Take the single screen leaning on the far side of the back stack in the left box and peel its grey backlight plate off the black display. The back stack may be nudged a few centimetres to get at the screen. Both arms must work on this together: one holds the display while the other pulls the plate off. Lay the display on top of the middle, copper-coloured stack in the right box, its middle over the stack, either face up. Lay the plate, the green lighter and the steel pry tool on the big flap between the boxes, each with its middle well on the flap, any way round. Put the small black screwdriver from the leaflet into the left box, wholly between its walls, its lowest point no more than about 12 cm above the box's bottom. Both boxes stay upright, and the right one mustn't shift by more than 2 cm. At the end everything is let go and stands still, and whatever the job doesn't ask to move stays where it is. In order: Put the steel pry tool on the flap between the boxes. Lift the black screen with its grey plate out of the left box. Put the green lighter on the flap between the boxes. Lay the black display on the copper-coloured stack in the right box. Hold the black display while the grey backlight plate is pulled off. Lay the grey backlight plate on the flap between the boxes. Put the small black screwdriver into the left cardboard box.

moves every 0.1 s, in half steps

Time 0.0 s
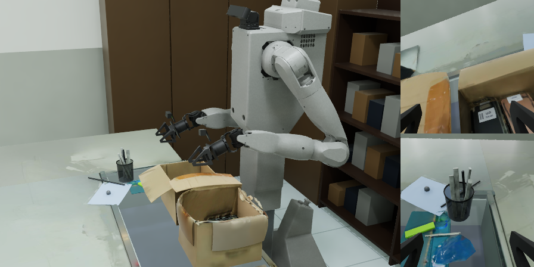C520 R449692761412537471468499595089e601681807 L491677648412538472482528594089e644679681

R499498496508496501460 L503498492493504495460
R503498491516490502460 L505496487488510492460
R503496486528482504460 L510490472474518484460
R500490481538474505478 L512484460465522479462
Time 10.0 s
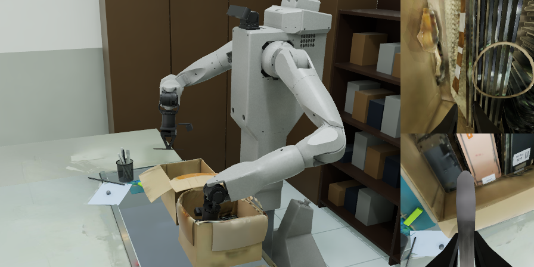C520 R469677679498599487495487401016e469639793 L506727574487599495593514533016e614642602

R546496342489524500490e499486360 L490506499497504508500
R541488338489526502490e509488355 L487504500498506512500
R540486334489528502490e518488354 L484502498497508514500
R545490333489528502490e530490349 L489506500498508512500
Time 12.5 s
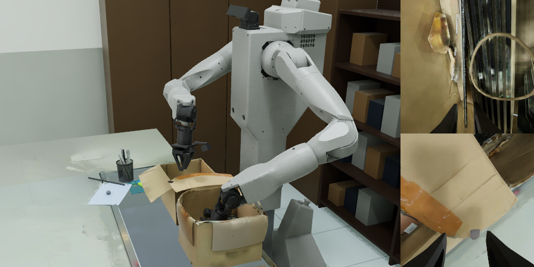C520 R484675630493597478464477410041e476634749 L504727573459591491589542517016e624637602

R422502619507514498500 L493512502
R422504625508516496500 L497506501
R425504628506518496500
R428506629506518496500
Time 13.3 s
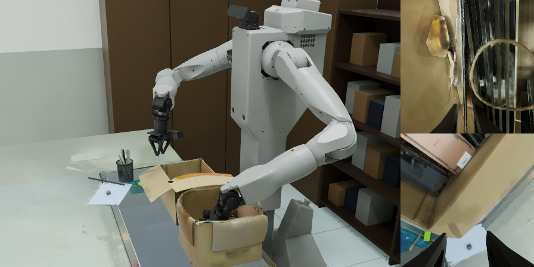C520 R457678677494599489445487417041e464630791 L503729573459591492589542517016e624639602

R429516628508518496500
R437536622506516496500
R443560611506516496500e511494589
R454584605508516494500e516504576
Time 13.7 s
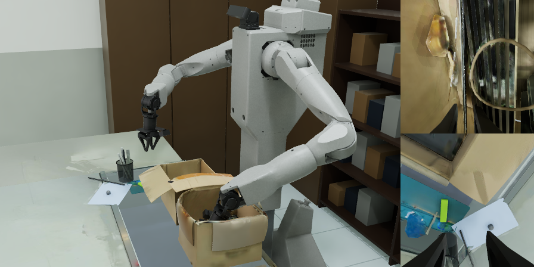C520 R444685699495600493436491424041e465629809 L503729573459591492589542517016e623639602

R459596598509516493500
R460602588506516494500
R468610578506514494500
R474614573506512494500
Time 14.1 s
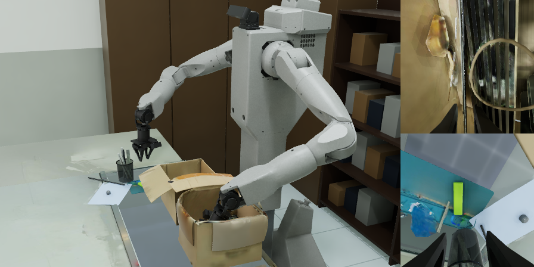C520 R435705716497600498428497431041e470634818 L503729573459591492589542517016e623639602

R483618549504508495500
R496622528503504497500
R505598510
R513570494
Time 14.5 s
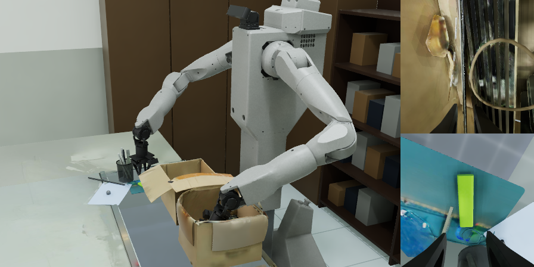C520 R434727723499600501425500434041e474641819 L503729573459591492589542517016e623639602

R510530489
R503508492
R495494496
R493494495
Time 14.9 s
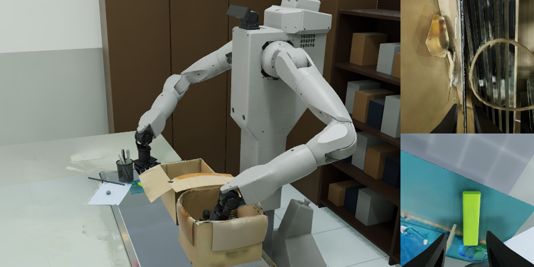C520 R436730721501600500426501433041e475643817 L503729573459591492589542517016e623639602

R495494496
R495494496
R495496496
R495496496
R496496499
R496496499
R497496497
R497496497
R496496499
R496496499
R496496499
hold
Re504508499
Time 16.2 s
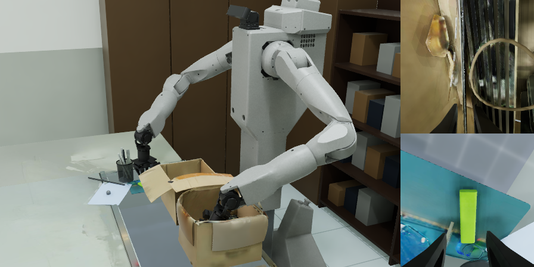C520 R435729721500600500426500432041e475643817 L503729573459591492589542517016e623639602

Re506508500
R504504501
R509510503
R513512505
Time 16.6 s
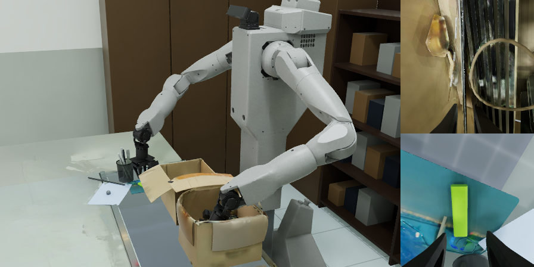C520 R433728720498600499426498433041e475643817 L503729573459591492589542517016e623639602

R509508503
R503504503
hold
hold
R510518497 L498500499500500500484
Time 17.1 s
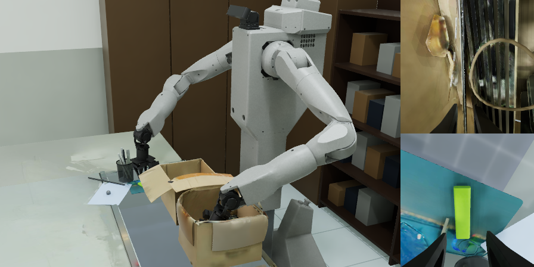C520 R434728720499600499426498433041e475644816 L503729573459591492589542517010e623639602

R515534495 L500500500500500500484
R518548496
R520552492
R513540494
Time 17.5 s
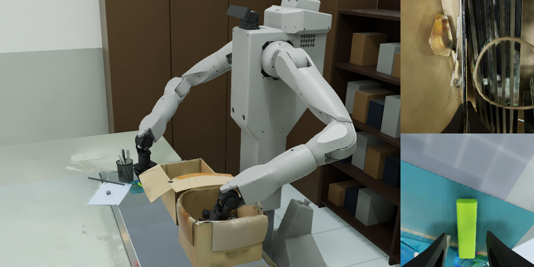C520 R436736720499600500426499433041e477647815 L503728573459591491589542517003e623638602

R505524498
R500514500 L504488501
R500512500 L508474503
R500508500 L515464505
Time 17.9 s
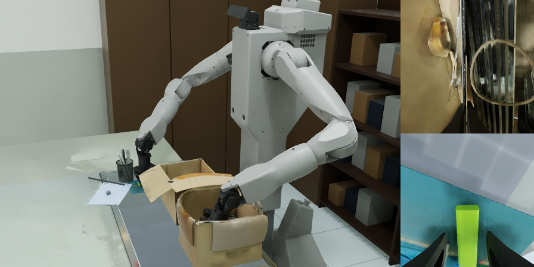C520 R436739720499600500426499433041e478648814 L504726574459591492589542517003e625636601

R503504497 L515452501
R503502497 L515456501
L514462503
L509480503
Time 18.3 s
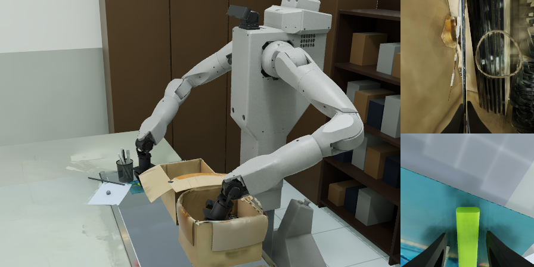C520 R436739720499600500426499433041e478648813 L506718574459591492589541517003e627629598

L506494502
hold
hold
hold
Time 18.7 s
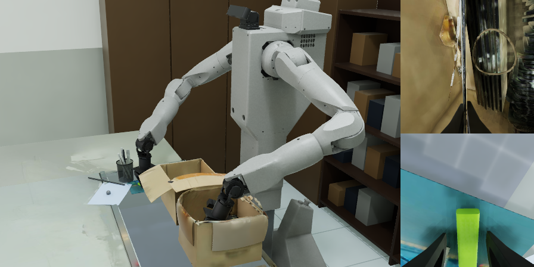C520 R436739720499600500426499433041e478648813 L507718574460591491590541516003e628628598

hold
R499500502500498500460
R500500500500498500460
R500500500500500500473
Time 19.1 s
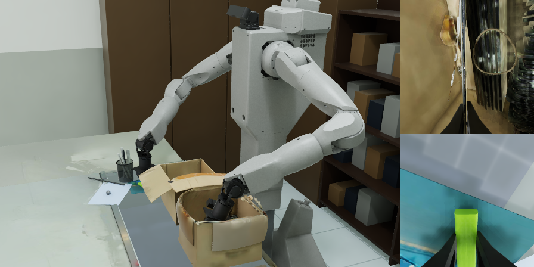C520 R436739720499600500426499433020e478648814 L507718574460591491590541517003e628628598

R499500502500500500481
R500500500500500500481
R499500502500500500481
R499480502
R499460502
R498446499
R493442502
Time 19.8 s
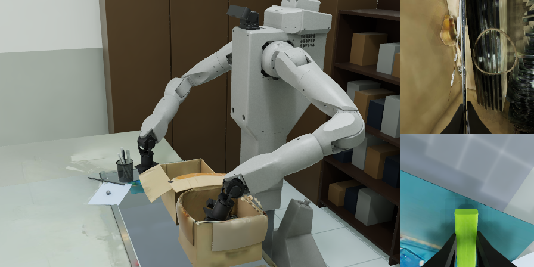C520 R439735719501600500428500431020e477647815 L507718574460591491590541517003e628628598

R486460504
R488480504
R495496502
R497498503
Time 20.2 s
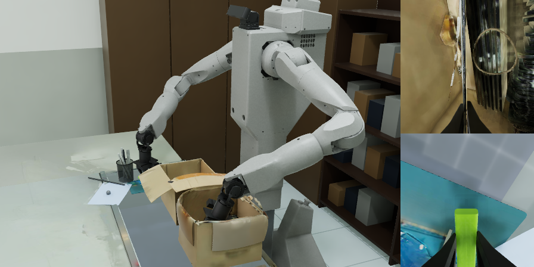C520 R437730718499600499427499431020e476645816 L507718574460591491590541517003e628628598

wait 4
R499476502
R499454502500498500490
R494412504497496501490
R487380506497496503490
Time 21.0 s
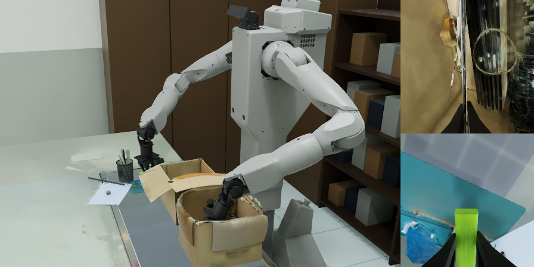C520 R439721720501600500429500430020e474641819 L507718574460591491590541517003e628628598

R483356507496496505490
R479350505495494507490
R498366493494494504490
R512382483494492504490
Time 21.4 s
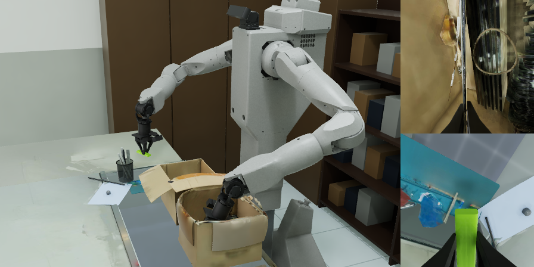C520 R437694720497600497431496428020e470630824 L507718574460591491590541517003e628628598

R541410455495490502490
R561428435495490502490
R584444407494486504490
R594452396494484504490
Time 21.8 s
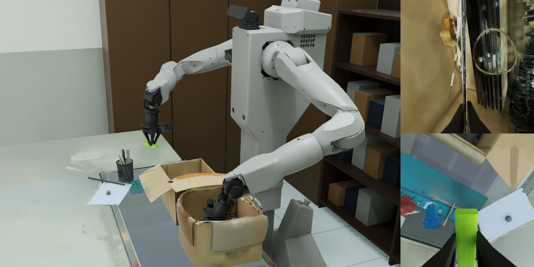C520 R450681708496600494436493424020e467627818 L507718574460591491590541517003e628628598

R593460389492484504490
R586466384492484506490
R580480382492484506490e482494396
R580488378492484504490e487494387
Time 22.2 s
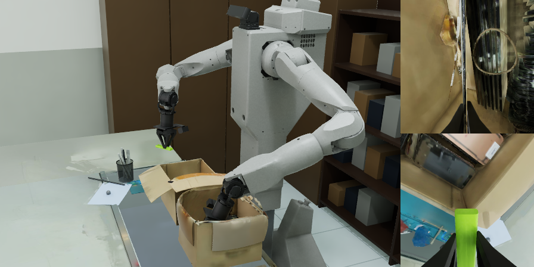C520 R467677687494599489444488418020e464628801 L507718574460591491590541517003e628628598

R577488374492484504490
R573490371492484506490
R573494371492482506490
R578498371494482506490
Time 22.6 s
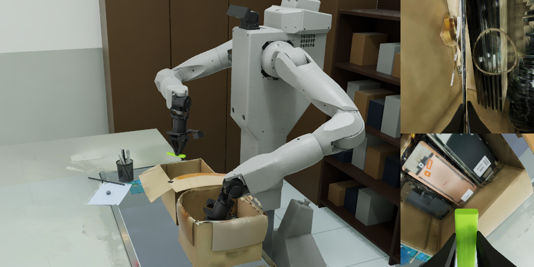C520 R480676664493598484453483413020e465629779 L507718574460591491590541517003e628628598

R580498369494482506490
R582496366492482506490
R579498367492484506490e542506375
R577502373492484504490e549508381
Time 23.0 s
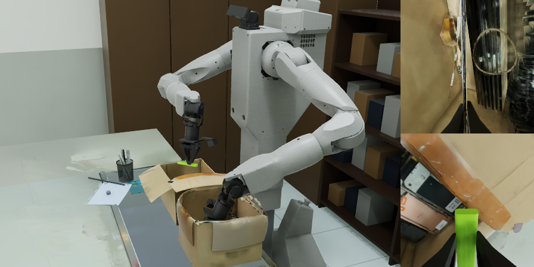C520 R493676641491597479461477411020e470630758 L507718574460591491590541517003e628628598

R562516399495488502490e548514407
R545526422497494501490
R531534449
R519536464
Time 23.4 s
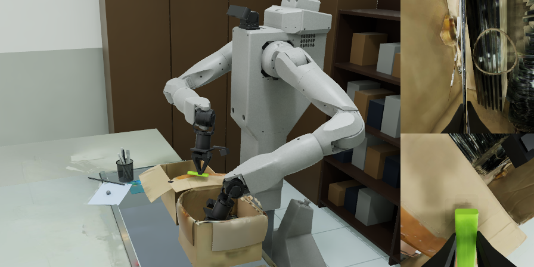C520 R502680626492597477466475409020e478632744 L507718574460591491590541517003e628628598

R503520480
R503506492
hold
hold
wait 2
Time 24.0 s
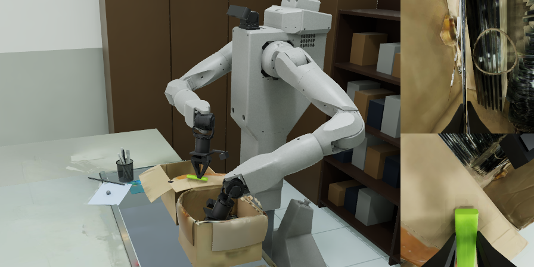C520 R501682625491597477465476410020e479633742 L507718574460591491590541517003e628627598

R501500498500498500540 L499478504499496502498
R500500500500498500540 L496454505499492502498
R498480506500500500540 L496420511499488502498
R498480506500500500538 L499434504499490502498
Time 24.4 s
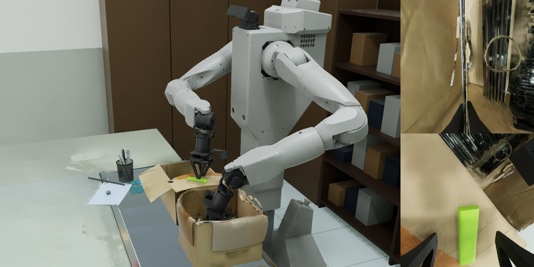C520 R503681625492597477467476409066e479633742 L505707576458590489587543524003e629621596

R497470509500500500524 L501436504497492503498
R492474504500502500512 L506456508500492500498
R478458515494504498500 L515470512503494499498
R485468514494504498500 L506468508503496503498
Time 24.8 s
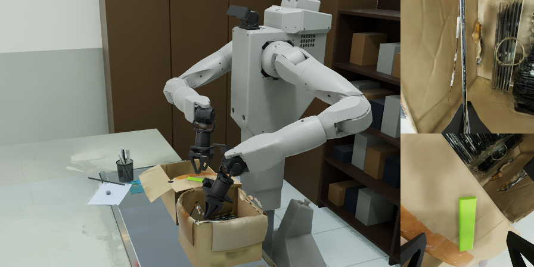C520 R502675627493596475467474410083e477632744 L505697577457589488584545529003e631612593

R487486512 L503464503505496504498
R490500503 L506476508
R488474517497502497500 L505468515508496503498e523512512
R491474514 L504452514508494507498e536534524
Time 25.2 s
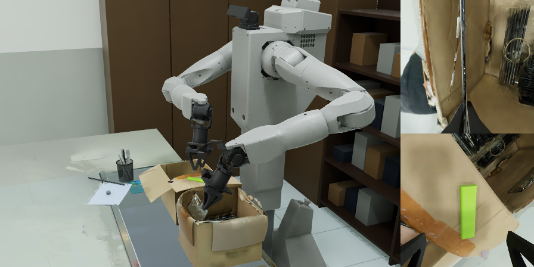C520 R501673629494596473465473410083e475632748 L504687577454588489582547532003e633610593

R475470534487508489500 L499418521521490518498
R443472554476516483500 L498396529532488524498
R420472582466522475500e493578646 L476392543539488533498e536580547
R416484598466524471500e510594663 L455398554540488536498e513570534
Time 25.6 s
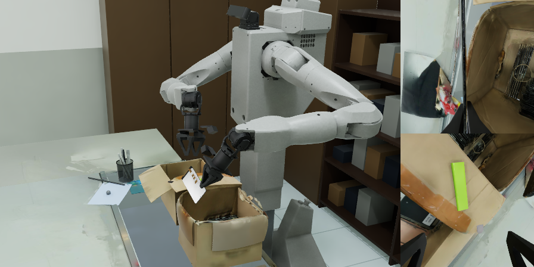C520 R491663636500590457454462420083e473637763 L501668583439580502570552549003e640621600

R421486603461524467500e528600667 L435428564534492531498
R449498577475516476500e526570618 L446460544519494519498
R448492579473516475500e535566616 L444466544513496517498
R465496551482510485500 L453470532512494515498
